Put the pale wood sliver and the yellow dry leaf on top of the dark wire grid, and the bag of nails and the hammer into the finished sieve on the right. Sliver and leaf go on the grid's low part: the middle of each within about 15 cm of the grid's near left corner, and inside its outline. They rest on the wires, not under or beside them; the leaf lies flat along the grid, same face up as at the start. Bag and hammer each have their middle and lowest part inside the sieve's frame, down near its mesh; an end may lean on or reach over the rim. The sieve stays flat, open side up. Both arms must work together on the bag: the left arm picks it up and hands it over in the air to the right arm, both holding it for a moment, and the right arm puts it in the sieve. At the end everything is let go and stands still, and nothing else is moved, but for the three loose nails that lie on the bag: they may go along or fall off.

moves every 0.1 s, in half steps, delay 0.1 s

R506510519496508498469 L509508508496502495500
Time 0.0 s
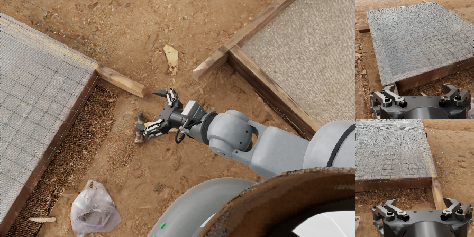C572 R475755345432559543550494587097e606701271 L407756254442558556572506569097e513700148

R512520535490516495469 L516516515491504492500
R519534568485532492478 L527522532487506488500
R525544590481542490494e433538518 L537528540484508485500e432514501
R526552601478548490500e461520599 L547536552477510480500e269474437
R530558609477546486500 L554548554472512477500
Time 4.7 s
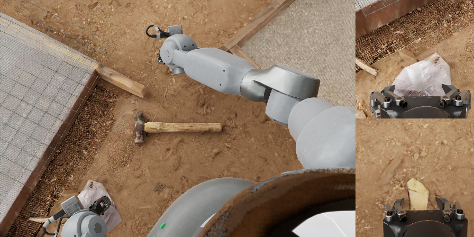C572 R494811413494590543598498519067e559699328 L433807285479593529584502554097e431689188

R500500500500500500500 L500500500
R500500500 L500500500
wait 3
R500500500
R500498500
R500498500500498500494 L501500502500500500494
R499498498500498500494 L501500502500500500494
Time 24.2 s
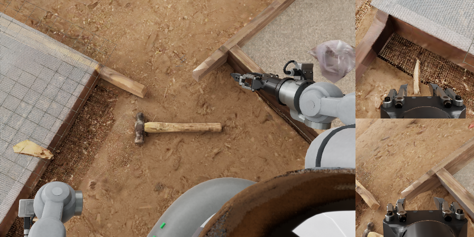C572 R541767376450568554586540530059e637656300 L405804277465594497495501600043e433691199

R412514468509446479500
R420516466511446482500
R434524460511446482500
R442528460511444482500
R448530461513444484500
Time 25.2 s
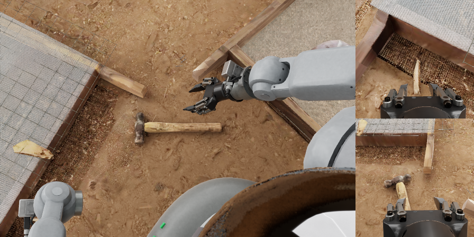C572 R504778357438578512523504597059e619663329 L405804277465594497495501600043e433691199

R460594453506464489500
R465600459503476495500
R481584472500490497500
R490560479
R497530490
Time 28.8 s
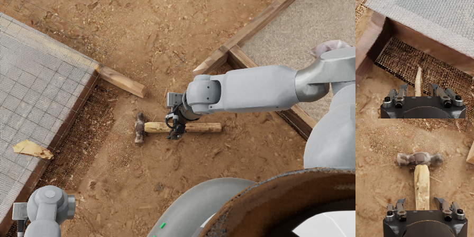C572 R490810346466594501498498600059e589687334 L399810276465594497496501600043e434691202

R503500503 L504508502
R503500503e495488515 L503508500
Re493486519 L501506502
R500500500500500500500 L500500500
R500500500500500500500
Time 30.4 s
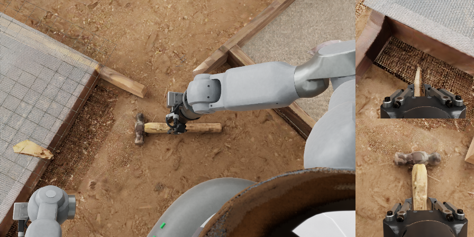C572 R491810347467594501498498600032e588685336 L399811277465593497496501600016e435692202

L500500500500500500491
L500500500500500500495
L500500500500500500495
R500478500 L500480500500500500495
R500458500 L500460500500500500504
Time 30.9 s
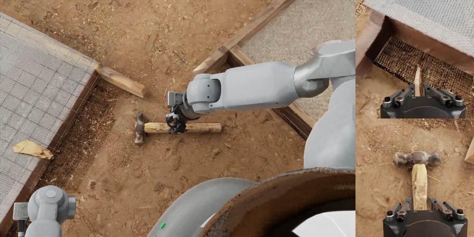C572 R491810347467594501498498600032e589684337 L399810276465594497496502600015e434691201

R496418501 L498424504
R491390505 L498396510
R491370508e529412549 L497378515
R495364510e516380568 L502370517e473472463
R535382522504504502490 L490380540504514502500e476472484
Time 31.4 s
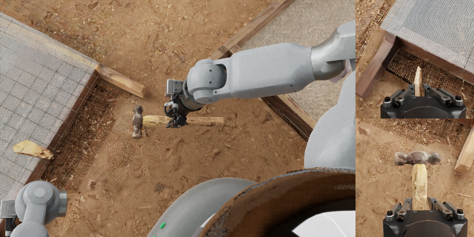C572 R490787347467594500499500600032e595671342 L399789275465594495496503600015e427685195

R574406531503512497490 L475392566505528503500
R605450542502520496490 L456436590505540506500
R606474556503522500490 L443476605504548507500
R619492564503524500490 L443514602498548507500
R623498563503524497490 L439528598498544507500
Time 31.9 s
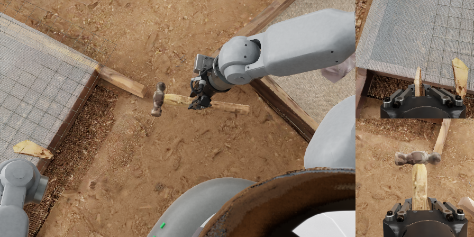C572 R510772356466594505515500599032e606645347 L391773296463592511530500596015e422678200

R623500563503526497490 L448550568500524506500
R624504562503526497490 L460568540498506504500e533518566
R629504561502524496490 L477560517e532520549
R629504561502524496490 L487544506
R627502562503524497490 L486526502
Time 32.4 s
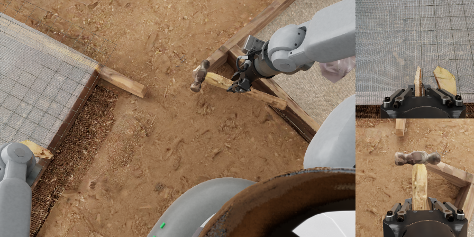C572 R540772370469594513537500593032e611626346 L383785311463591517545501589015e427679216

R626502560502526496490 L493524498
R629504561502526496490 L499514498
R627504562502524499490 L499506498
R630504559502524496490
R632506561502526496490
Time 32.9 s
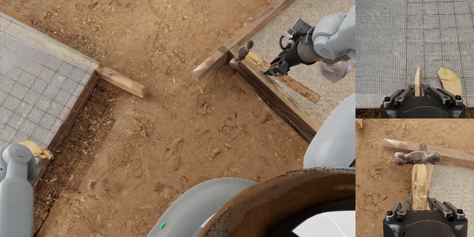C572 R569774384472594520558500582032e611619346 L382789311463591517545502590015e429680219

R616532555502522496490 L498498501
R608558552502518496490 L498498501
R567594529500512500490
R540618513
R517612504
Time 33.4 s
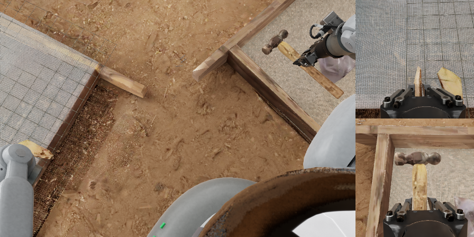C572 R593787396477594524570498571032e611631346 L381789311463591517545502590015e429680219

R508594501 Le493490504
R505560506 Le493490504
R504538507 L497498500
R502526509
R501522507
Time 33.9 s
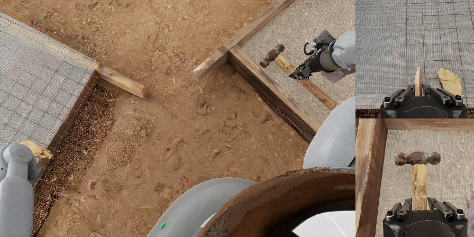C572 R594806395477594524570499571032e609651344 L382789311462591517545502589015e428679220

R501512507
R500502506
R501498507
R501496507
R501496507
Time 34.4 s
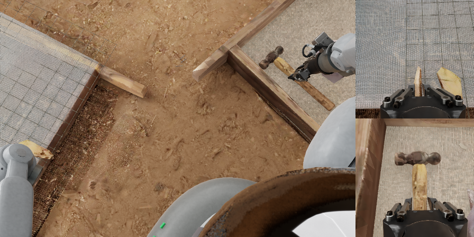C572 R594809395477594524570499571032e609654343 L382789311463591517545502589015e428679220

R501496507
R500496506
R501498504
R503498503
hold
R501498502502500499525 L500498500500500500520
R501498502502502499525 L500498500500500500520
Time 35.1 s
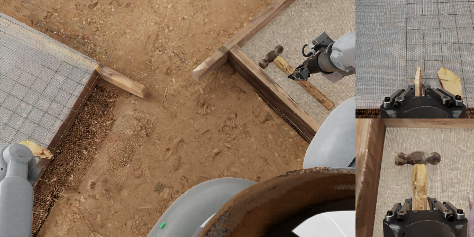C572 R594808395477594524570499571033e609654343 L382789311463591517545502589017e428679219

R499500498500500500521 L503482500500500500514
R499506490497500500507 L504466499
R499488490 L512440492
R502468493 L522424486
R508436493 L542422469
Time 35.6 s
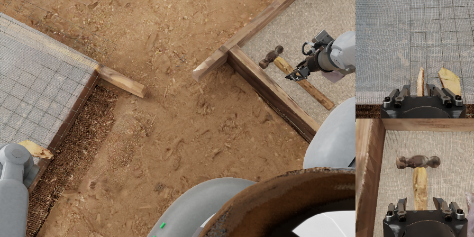C572 R594806396477594525570499571055e609650344 L382781308462591515544503590032e424677213

R512414495 L559426455
R513396494 L562440449
R515386490 L562452455
R519396489 L545468469e502508451
R519408489 L531478481e505510466
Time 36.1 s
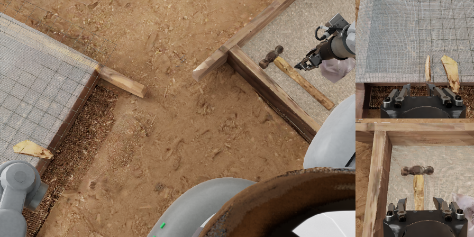C572 R596782395477594525571498571055e611628346 L393766295462591516544503590032e419674196

R515436487 L516490491
R512456490 L504494499
R508482491
R505496493
R503502495
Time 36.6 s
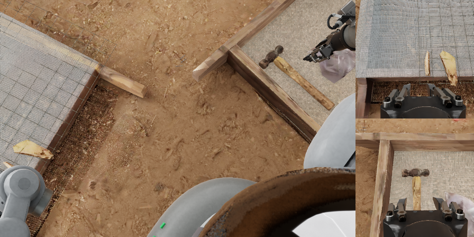C572 R598770394477594525570498571055e609614346 L396764293463591517545502589032e419675192

R503502495
R503502495
R503500495
R502500496
hold
hold
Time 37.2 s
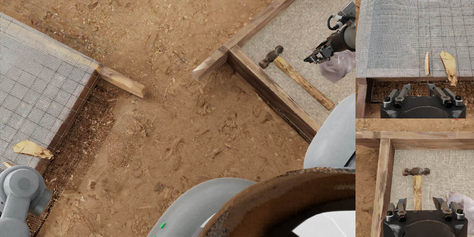C572 R598770393477594525570498571055e609614346 L396764293463591517545502589032e419675192

hold
hold
hold
hold
hold
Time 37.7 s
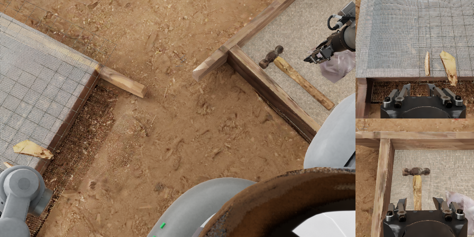C572 R598770393477594525570498571055e609614346 L396764293463591517545502589032e419675192

hold
hold
hold
hold
hold
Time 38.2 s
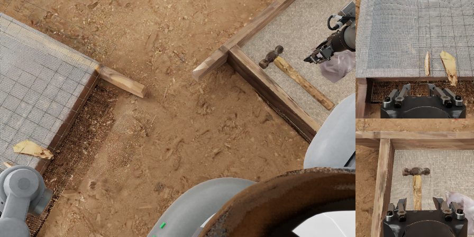C572 R598770393477594525570498571055e609614346 L396764293463591517545502589032e419675192

done
